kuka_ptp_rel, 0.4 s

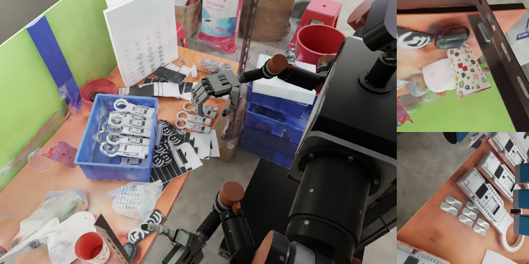R joints 120 -82 -108 -80 -102 -35 123, 453 -163 49, -2 11 -99, -97 -24 -1, 69, tips -100 -54 143, -119 -140 144, -90 -154 141, -64 -172 138. L joints -96 -87 -40 89 95 -130 31, 386 485 148, 94 2 -33, -13 95 -30, 144, tips -105 35 147, -157 205 127, -127 222 126, -95 234 127. Camera 128 617 1039, 28 -53 -80, -88 -47 0

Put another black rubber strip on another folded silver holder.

R: PTP_REL {A1 -0.83, A2 -0.91, A3 1.71, A4 0.02, A5 -1.06, A6 -0.54, A7 -0.91}
R: GRIP(70.0)
